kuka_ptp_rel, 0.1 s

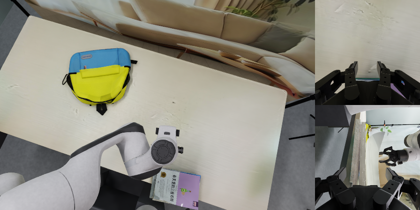R joints -89 43 -12 -137 39 85 39, 100 -397 39, 73 69 -1, 1 0 100, 85. L joints -57 12 5 -130 -1 148 -107, 351 -219 127, 7 -8 -99, 18 -98 9, 43. Camera 324 -178 1003, 23 7 -97, 28 -96 0

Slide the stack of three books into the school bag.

R: PTP_REL {A1 0.37, A2 -0.28, A3 0.19, A4 -0.70, A5 0.45, A6 0.47, A7 -0.23}
R: GRIP(85.0)
L: PTP_REL {A1 1.05, A2 -1.24, A3 0.22, A4 -0.74, A5 -1.58, A6 -0.42, A7 2.07}
